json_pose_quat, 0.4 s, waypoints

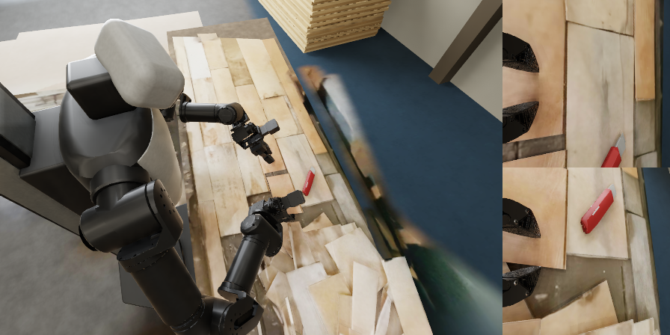R 448 -143 14, 60 13 -79, -5 -98 -20, 40. L 487 130 11, 54 -7 -84, -14 -99 0, 40. Camera 145 -460 970, 20 50 -84, 93 -37 0
{"right": {"position": [0.448, -0.143, 0.014], "rotation": [0.089, -0.945, 0.055, -0.311], "gripper": 0.040}, "left": {"position": [0.487, 0.130, 0.011], "rotation": [0.019, 0.957, -0.068, 0.282], "gripper": 0.040}}

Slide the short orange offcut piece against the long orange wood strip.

{"right": {"position": [0.450, -0.121, 0.014], "rotation": [0.092, -0.945, 0.053, -0.309], "gripper": 0.039}, "left": {"position": [0.484, 0.129, 0.007], "rotation": [0.019, 0.958, -0.070, 0.278]}}
